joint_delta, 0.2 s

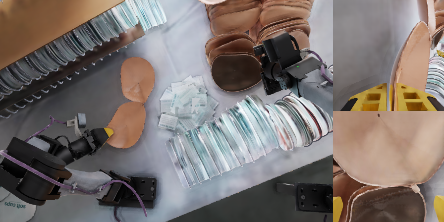R joints 27 105 67 -25 0 97, 382 -118 68, 42 20 -89, -84 -29 -46, 92. L joints 65 102 38 -61 52 52, 174 374 46, 55 -66 -51, 18 -50 85, 5. Camera 54 20 932, 21 18 -96, 4 -98 -17

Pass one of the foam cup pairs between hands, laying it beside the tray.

R498524496527490499501 L500510493548497494495
